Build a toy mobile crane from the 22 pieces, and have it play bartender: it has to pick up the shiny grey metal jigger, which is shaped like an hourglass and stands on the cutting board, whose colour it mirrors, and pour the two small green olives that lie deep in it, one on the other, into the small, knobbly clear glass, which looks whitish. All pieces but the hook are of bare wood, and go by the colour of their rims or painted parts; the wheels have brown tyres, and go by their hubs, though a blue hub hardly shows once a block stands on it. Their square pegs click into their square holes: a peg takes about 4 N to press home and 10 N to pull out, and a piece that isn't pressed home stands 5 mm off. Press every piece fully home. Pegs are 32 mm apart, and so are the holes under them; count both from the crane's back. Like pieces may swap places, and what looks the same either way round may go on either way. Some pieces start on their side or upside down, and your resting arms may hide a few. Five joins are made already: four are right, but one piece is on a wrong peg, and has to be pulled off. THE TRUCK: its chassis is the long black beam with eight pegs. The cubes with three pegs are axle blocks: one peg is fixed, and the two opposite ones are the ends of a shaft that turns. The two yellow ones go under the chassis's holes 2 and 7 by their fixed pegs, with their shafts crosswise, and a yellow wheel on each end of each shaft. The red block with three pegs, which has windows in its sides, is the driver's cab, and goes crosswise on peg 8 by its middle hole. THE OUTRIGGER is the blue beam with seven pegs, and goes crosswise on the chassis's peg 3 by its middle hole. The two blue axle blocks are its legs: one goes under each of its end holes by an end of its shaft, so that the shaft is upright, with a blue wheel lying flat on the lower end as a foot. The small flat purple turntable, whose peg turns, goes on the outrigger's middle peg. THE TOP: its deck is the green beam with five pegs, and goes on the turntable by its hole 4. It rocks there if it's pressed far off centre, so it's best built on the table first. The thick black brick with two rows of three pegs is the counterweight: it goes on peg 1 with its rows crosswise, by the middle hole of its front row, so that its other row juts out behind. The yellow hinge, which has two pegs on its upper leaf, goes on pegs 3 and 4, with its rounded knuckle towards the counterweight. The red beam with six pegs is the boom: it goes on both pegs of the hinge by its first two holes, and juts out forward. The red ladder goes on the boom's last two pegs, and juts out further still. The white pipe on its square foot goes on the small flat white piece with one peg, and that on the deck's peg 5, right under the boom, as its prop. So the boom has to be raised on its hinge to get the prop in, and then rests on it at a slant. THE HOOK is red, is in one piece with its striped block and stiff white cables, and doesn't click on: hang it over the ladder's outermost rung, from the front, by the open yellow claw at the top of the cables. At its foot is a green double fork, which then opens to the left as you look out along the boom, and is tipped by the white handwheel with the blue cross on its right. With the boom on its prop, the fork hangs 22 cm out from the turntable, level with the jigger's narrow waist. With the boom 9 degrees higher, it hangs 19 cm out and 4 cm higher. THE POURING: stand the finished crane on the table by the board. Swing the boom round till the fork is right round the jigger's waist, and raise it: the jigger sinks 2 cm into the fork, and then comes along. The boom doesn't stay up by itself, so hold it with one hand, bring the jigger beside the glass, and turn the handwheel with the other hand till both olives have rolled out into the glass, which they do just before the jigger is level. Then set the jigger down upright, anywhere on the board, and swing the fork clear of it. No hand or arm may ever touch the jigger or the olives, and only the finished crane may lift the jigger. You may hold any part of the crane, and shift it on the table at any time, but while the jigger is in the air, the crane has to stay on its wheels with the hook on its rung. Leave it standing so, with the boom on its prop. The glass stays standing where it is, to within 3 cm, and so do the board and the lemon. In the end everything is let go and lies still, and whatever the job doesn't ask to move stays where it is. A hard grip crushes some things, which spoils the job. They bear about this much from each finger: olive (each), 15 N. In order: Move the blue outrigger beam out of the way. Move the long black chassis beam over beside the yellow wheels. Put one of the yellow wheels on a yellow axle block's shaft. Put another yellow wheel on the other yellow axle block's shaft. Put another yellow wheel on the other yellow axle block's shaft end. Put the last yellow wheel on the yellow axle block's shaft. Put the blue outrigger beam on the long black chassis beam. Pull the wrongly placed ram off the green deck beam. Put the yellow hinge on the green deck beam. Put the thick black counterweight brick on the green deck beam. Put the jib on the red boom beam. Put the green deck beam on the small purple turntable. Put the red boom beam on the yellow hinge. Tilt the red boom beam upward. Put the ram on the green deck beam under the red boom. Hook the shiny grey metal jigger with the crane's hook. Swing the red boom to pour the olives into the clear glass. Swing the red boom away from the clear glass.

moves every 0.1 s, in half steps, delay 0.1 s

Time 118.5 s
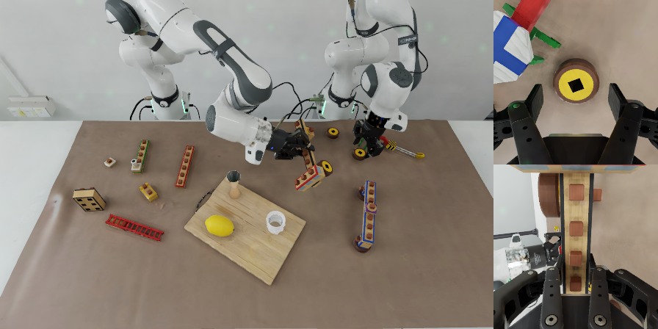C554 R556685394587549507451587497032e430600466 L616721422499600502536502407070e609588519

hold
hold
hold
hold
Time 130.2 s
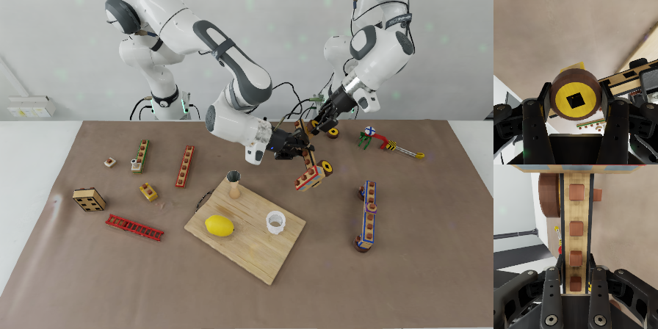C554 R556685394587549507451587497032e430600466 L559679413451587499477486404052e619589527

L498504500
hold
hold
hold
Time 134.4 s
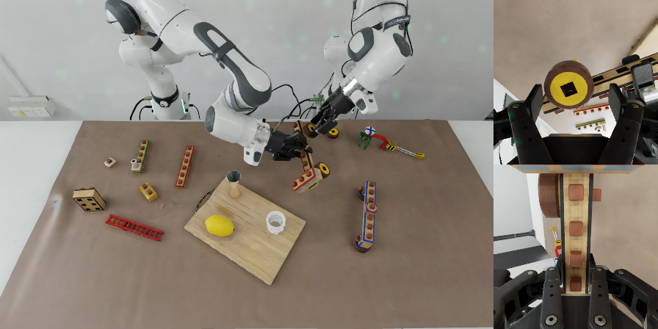C554 R555688394586551507449586498032e430600466 L558680412451587498477485404070e619589526

R506482496 L504506506
R506484496 L504506506
R506486498 L504506506
R504492500 L504506506
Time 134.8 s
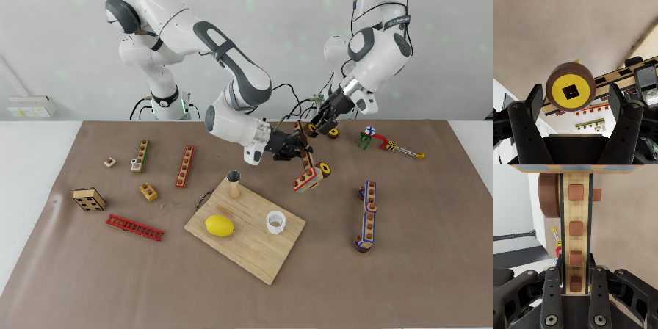C554 R555686393586550506450587497032e430600466 L558680412451587498478485404070e619589526

R504498504 L502504506
R502500504 L510488504
R502502504 L516474504
L534448510498510496500
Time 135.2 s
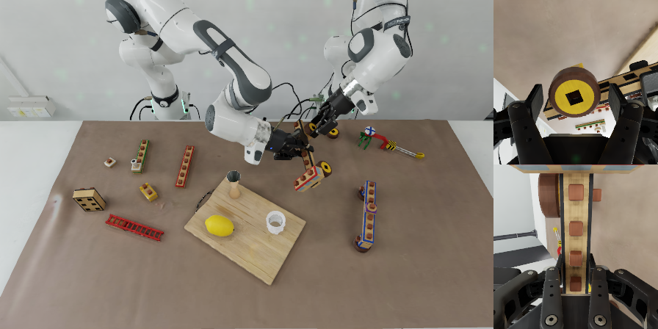C554 R556685393587550506450587497032e430600466 L559680413450587499478486403070e619589527

L550424518496518492500
L564418536488538484500
L570424551482554478500
L572446565480570474500
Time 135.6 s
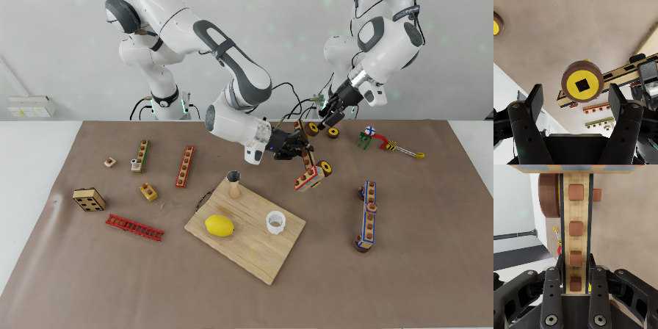C554 R556685394587550507450587497032e430600466 L566671417456590503465486408070e621590531

L571464569482578474500
L569478571486582474500
L567486569488586476500
L565502568492588478500
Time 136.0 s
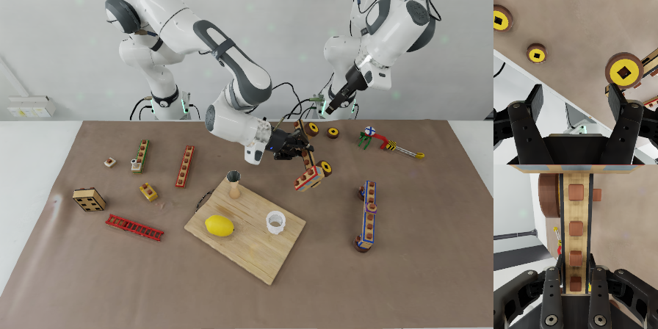C554 R556685394587550507450587497032e430600466 L577668428471595511430487429070e623592538

L563514568494588480500
L561556568498586482500
L559594568500582484500
L550634562502570488500
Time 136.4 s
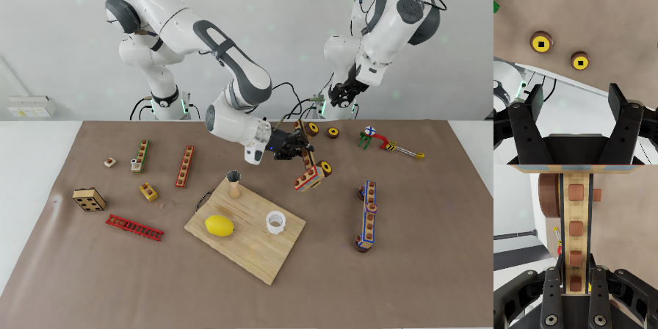C554 R556685394587550507450587497032e430600466 L586674438487597520407495464070e626593540

L542656552502558492500
L532658538500548496500
L528654530500540496500
L524638522502534496500e486482456
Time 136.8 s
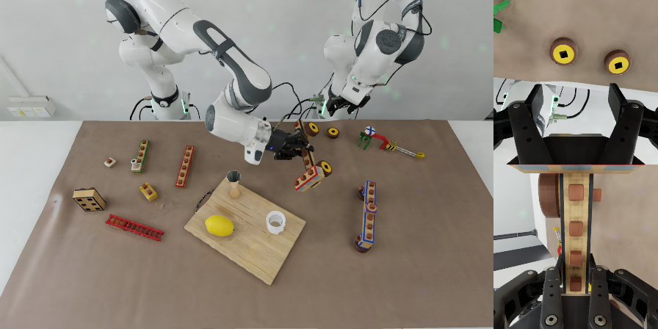C554 R556685394587550507450587497032e430600466 L592697446495597524401499487070e627593538

L520624514502532496500
L516604508502526496500
L514588504502522494500
L510566500502516494500
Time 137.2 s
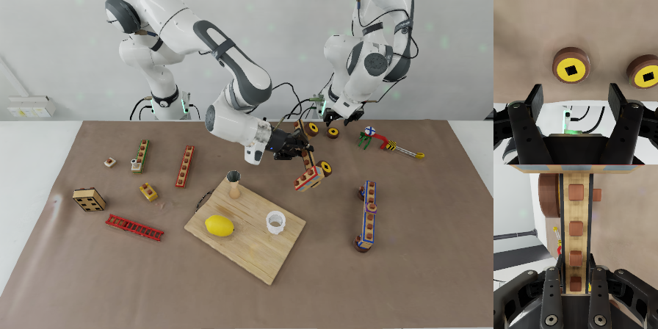C554 R556685394587550507450587497032e430600466 L594714450498597526400499496070e626591534

L506550498500514496500
L504532494500512496500
L502518492500510496500
L502510490498510498500
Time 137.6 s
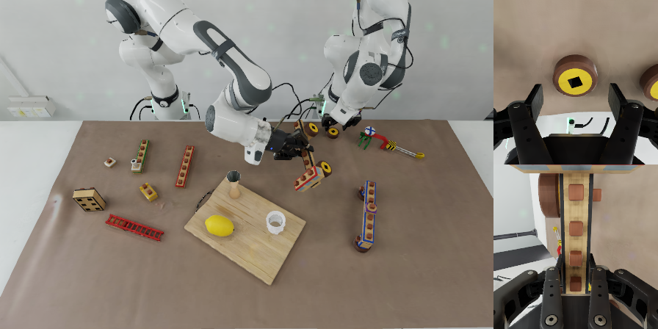C554 R556686394587550507450587497032e430600466 L595720451499596527400500498070e625590530

L502508490498510498500
L502506490498510498500
L502506490498510498500
L500506492500508498500
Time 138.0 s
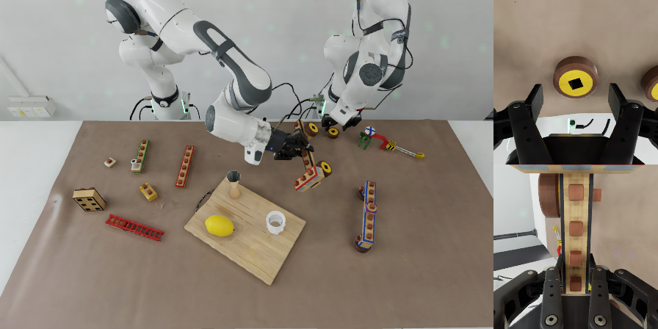C554 R556686394587550507450587497032e430600466 L595720450500597526400500499070e625590529

L500506494500506498500
L500504496
L500500496
L500498496
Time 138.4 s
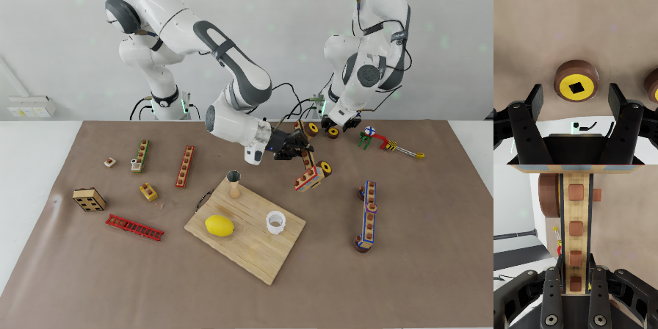C554 R556686394587550507450587497032e430600466 L595721450501597526400501502070e624590528

L498496496
L498494496
L500496498
hold
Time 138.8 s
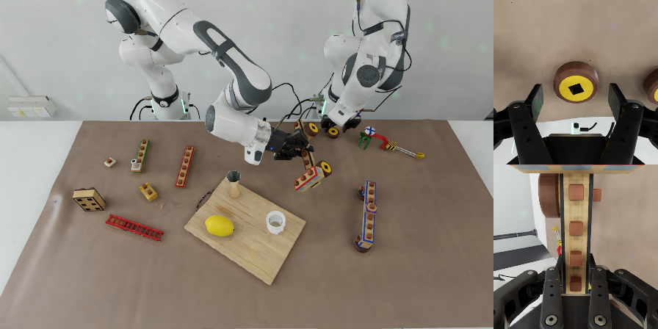C554 R556686394587550507450587497032e430600466 L595721450501597526400501502070e624589527

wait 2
L502508506
L502516508
L502522508
L500524508
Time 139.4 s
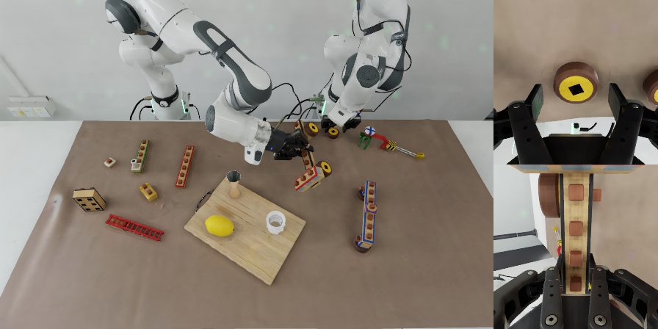C554 R556686394587550507450587497032e430600466 L595721450502596526400501502070e624589527

L500526508
L500526510
L500526510
L498526510
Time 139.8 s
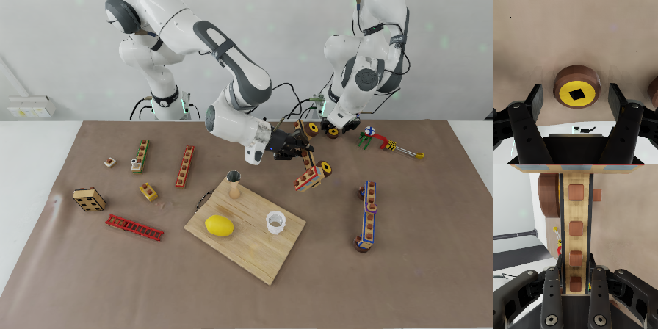C554 R556685394587550507450587497032e430600466 L595724450502596527400501502070e623589524

L498520510
L498514508
L496510508
L496508506
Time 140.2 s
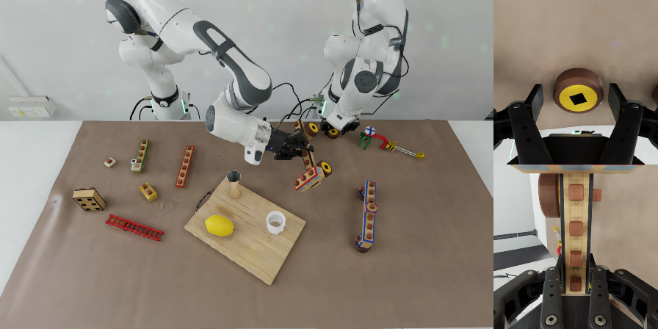C554 R556685394587550507450587497032e430600466 L595726451502596527400502502070e623588523

L496508506
L496508506
L496506506498500502460
L498504506498500502460
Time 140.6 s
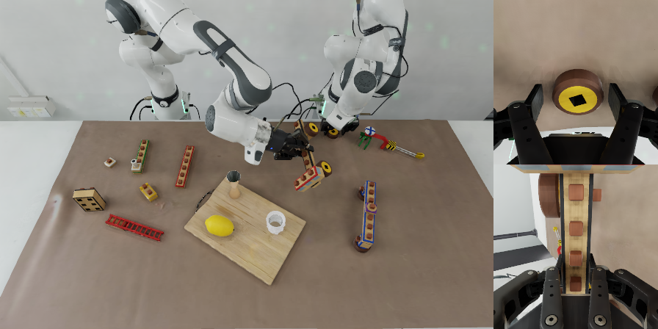C554 R556685394587550507450587497032e430600466 L595727451502596526400502502060e623588523

L498500504500500502460
L498498502500500502460
L498498502500500502460
L498498502500500502460
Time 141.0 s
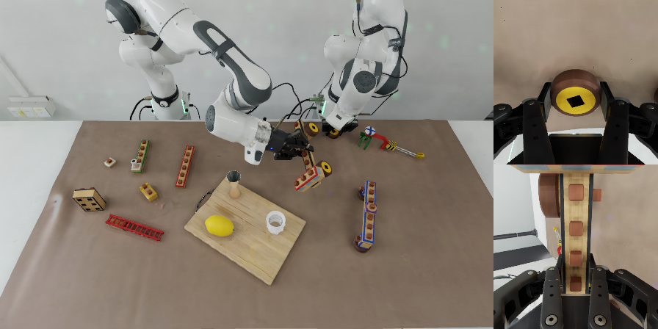C554 R556685394587550507450587497032e430600466 L595727451502596526400502503052e623588523

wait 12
R500492500516508502490
R500486500530518502490
R500478500556532504490
R500472504576544505490
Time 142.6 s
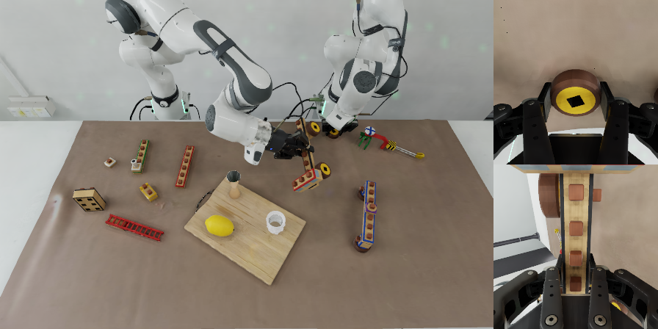C554 R556684393587550506450585514032e430600466 L595727451502596526400502503052e623588523

R498474506590552507490
R496474510594554507490
R494480512596554509490
R492484512598554509490
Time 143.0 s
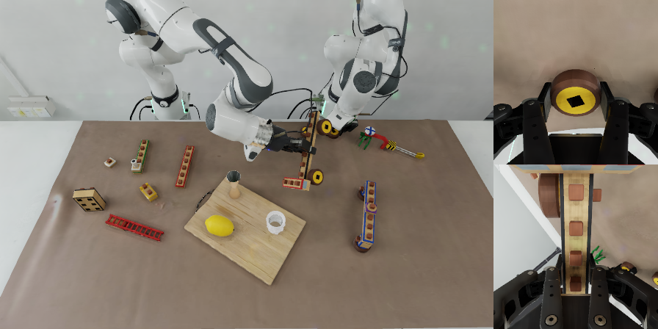C554 R557682392587549505460564566032e430600466 L595727451502596526400502503052e623588523

R490486512598556509490
R488486512598556509490
R488486514598556509490
R488484514600556507490
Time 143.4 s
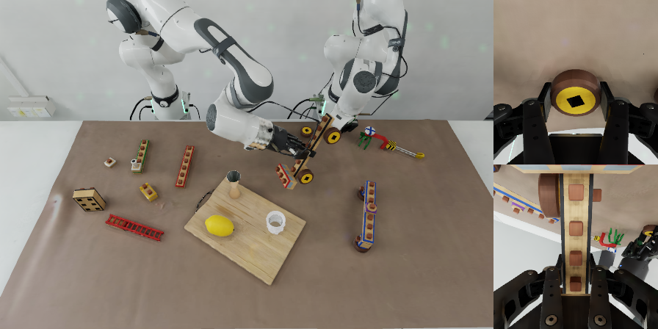C554 R557682392586550506484517597032e431600466 L595727451502596526400502503052e623588523

R490482512600558507490
R490482512600558507490
R490482512598558507490
R492482512598558507490
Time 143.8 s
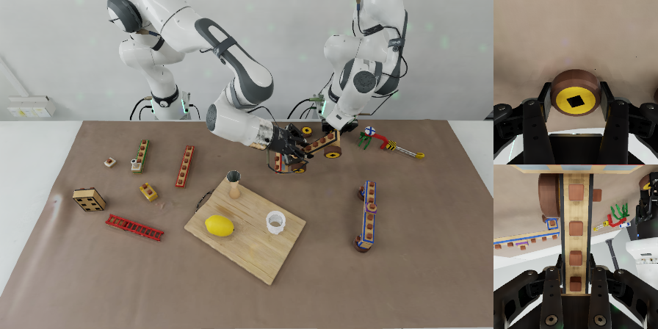C554 R557683393585552506519458589032e432600467 L595727451502596526400502503052e623588523

R492488512600560505490
R492494512600560505490
R492498512592556503490
R492504512584552503490
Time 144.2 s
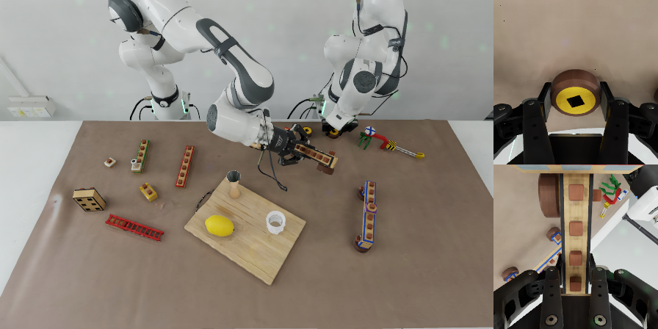C554 R557683392585552506541427554032e432600467 L595727451502596526400502503052e623588523

R492506512566540502490
R492508512552532500490
R492504510532520498490
R494500510518512498490
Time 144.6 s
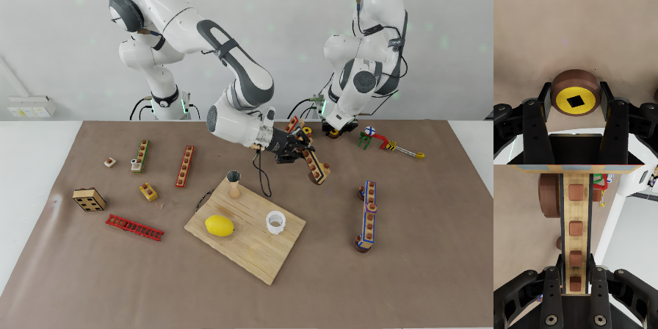C554 R557685393585552507550416523032e433600467 L595727451502596526400502503052e623588523

R494498508508506496490
R496496508506504496490
R496496510504504496490
R496494510
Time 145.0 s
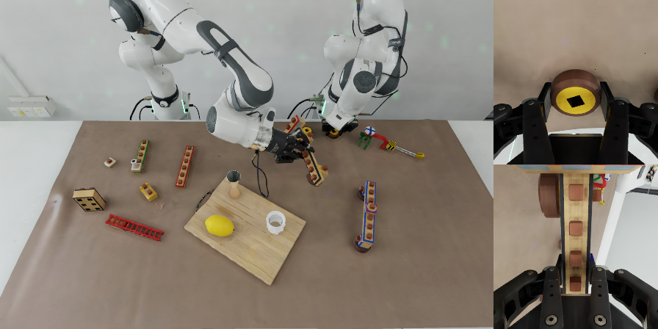C554 R557686393585552506550416519032e433600467 L595727451502596526400501503052e623588523

R496494510
R494492508
R492490508
R492490506
